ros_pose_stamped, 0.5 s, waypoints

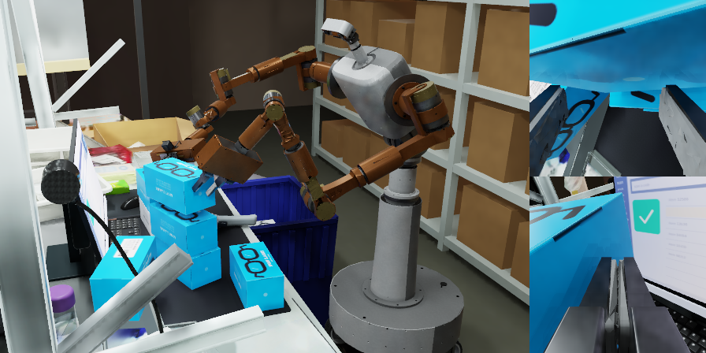R 756 168 763, 68 72 -14, 68 -70 -22, 0. L 679 384 764, 58 -31 -75, -81 -34 -48, 40. Camera 979 1677 1279, -32 -88 -34, -94 34 0
right_pose: {position: {x: 0.7564, y: 0.1682, z: 0.7632}, orientation: {x: -0.722, y: -0.216, z: -0.571, w: 0.325}}
right_gripper: {position: 0.0000}
left_pose: {position: {x: 0.6793, y: 0.3840, z: 0.7637}, orientation: {x: -0.742, y: 0.572, z: -0.346, w: 0.057}}
left_gripper: {position: 0.0402}

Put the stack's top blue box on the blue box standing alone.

right_pose: {position: {x: 0.7276, y: 0.1523, z: 0.7639}, orientation: {x: -0.716, y: -0.220, z: -0.569, w: 0.339}}
right_gripper: {position: 0.0004}
left_pose: {position: {x: 0.6540, y: 0.3647, z: 0.7656}, orientation: {x: -0.741, y: 0.571, z: -0.347, w: 0.057}}
left_gripper: {position: 0.0407}
